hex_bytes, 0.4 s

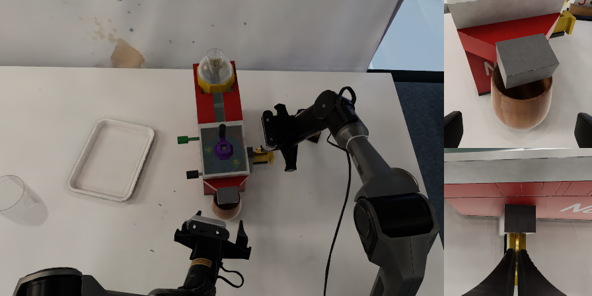R 120 730 428, -49 87 10, -10 -17 98, 1. L 3 761 246, 21 50 84, 97 0 -24, 92. Camera 854, 1 86 50, 100 -1 0

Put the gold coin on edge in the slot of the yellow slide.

7CC80F86483E80D81AFFF8008008007FF80A801139
